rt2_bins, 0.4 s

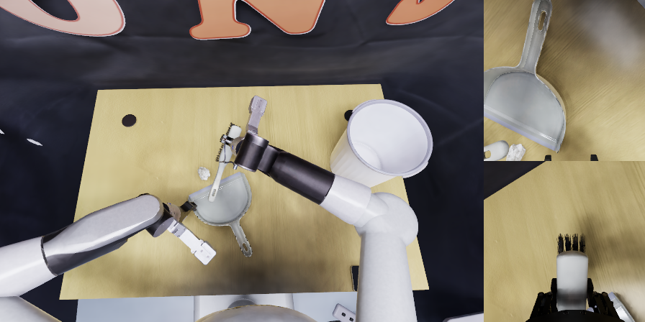R 561 27 158, 50 20 -84, -27 -88 -38, 36. L 327 171 130, 13 -11 -98, -72 67 -17, 53. Camera 187 4 982, 35 -1 -94, -3 -100 0

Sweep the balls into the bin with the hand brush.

0 128 128 128 128 128 128 255 132 127 129 126 124 124 62
